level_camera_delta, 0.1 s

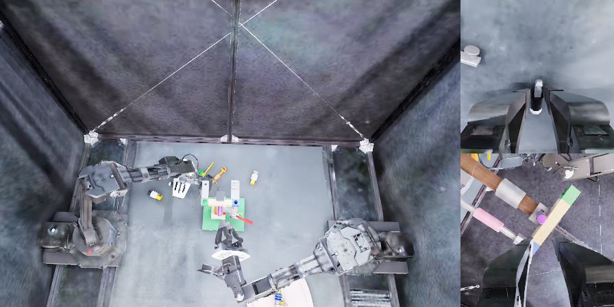R 11 1033 236, -24 16 96, -59 -80 -1, 21. L -180 1242 441, -27 96 5, -20 -1 -98, 15. Camera 1256, 2 90 42, 100 -3 0

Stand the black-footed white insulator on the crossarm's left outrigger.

R500500500500500500501 L500500500500500500514
